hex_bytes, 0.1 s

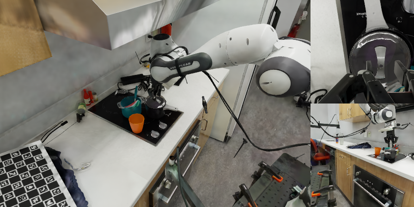R 11 595 842, -4 98 17, -58 12 -80, 40. Camera 722, 0 61 80, 100 -1 0

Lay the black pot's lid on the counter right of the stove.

7FD8048277FC8018078B8
